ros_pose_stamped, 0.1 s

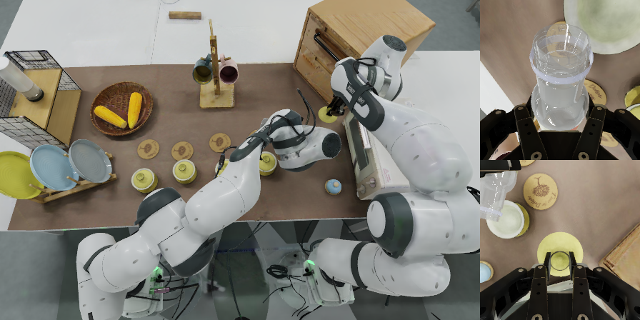R 554 -399 180, 5 17 -98, 96 -29 0, 29. L 503 -225 111, 57 20 -80, -80 33 -50, 62. Camera 12 -26 1025, 38 -2 -92, -4 -100 0
right_pose: {position: {x: 0.5543, y: -0.3993, z: 0.1797}, orientation: {x: -0.801, y: -0.592, z: -0.069, w: 0.053}}
right_gripper: {position: 0.0286}
left_pose: {position: {x: 0.5031, y: -0.2249, z: 0.1113}, orientation: {x: -0.570, y: 0.757, z: -0.098, w: 0.304}}
left_gripper: {position: 0.0625}

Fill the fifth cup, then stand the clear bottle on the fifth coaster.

right_pose: {position: {x: 0.5543, y: -0.3993, z: 0.1798}, orientation: {x: -0.801, y: -0.592, z: -0.069, w: 0.052}}
right_gripper: {position: 0.0002}
left_pose: {position: {x: 0.4932, y: -0.2274, z: 0.0905}, orientation: {x: -0.625, y: 0.748, z: -0.168, w: 0.145}}
left_gripper: {position: 0.0229}
